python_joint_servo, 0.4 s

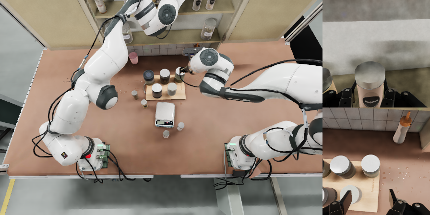R joints 28 -8 15 -132 -26 144 58, 448 -150 307, 48 4 -88, 10 -99 1, 65. L joints -46 51 7 -36 46 136 -57, 763 -28 542, 92 -9 -38, -10 -99 -2, 43. Camera -92 24 1048, 36 1 -93, -1 -100 -1
right.servo_j([0.495, -0.136, 0.269, -2.304, -0.462, 2.514, 1.008])
right.gripper.move(0.065)
left.servo_j([-0.802, 0.886, 0.118, -0.620, 0.800, 2.367, -0.990])
left.gripper.move(0.043)

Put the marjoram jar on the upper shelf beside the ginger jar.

right.servo_j([0.547, 0.049, 0.449, -2.289, -1.000, 2.583, 1.613])
left.servo_j([-0.797, 0.847, 0.114, -0.692, 0.800, 2.413, -1.012])
left.gripper.move(0.022)
